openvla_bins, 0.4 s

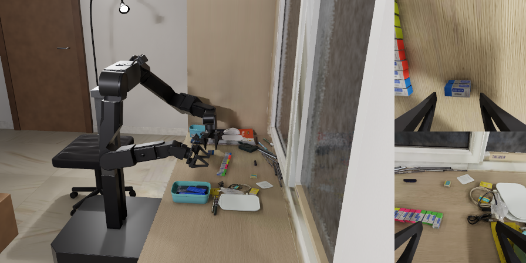R 45 138 1688, 94 35 2, -9 31 -95, 99. L 77 93 2008, 5 99 15, -97 1 26, 57. Camera 813, 0 -94 -34

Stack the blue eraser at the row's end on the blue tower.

128 128 128 128 128 128 252 169 123 124 128 127 127 130
